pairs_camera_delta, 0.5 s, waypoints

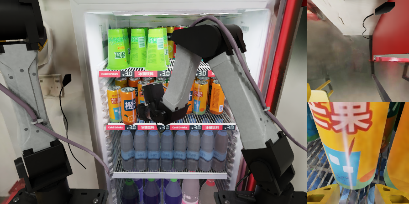R -22 33 812, -20 -3 98, 97 -10 20, 31. L -383 -161 574, -1 63 78, 100 1 1, 94. Camera 371, -1 -93 -38

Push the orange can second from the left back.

R: position x=+2 y=+16 z=-87 rotation rx=+0.8 ry=+0.1 rz=+1.6 grip=+1 | L: position x=+0 y=+0 z=+0
